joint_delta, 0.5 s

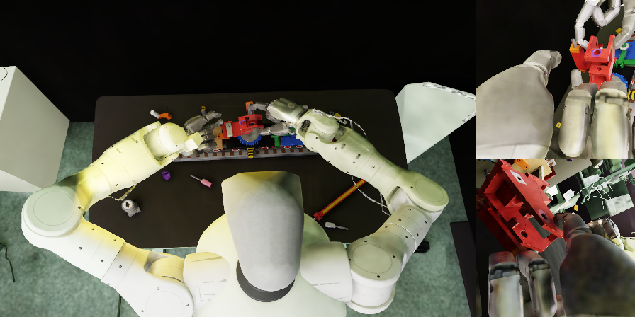R joints 62 -46 20 96 -91 -1 2, 483 -19 236, 0 78 -62, -95 -19 -24, 38, tips -34 -73 201, -31 -119 201, -15 -76 99, 4 -80 92, 22 -87 79. L joints 135 -52 -53 112 72 -18 -20, 472 91 302, 50 -87 0, -13 -8 -99, 26, tips -34 87 194, -32 120 193, -12 79 97, 5 80 91, 24 86 80. Camera 3 52 1301, 32 -1 -95, -7 -100 -1

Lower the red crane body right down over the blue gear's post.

R499522503475532519474487t500500500i500500500m500500500r500500500 L509507488500507508502503t500500500i500500500m500500500
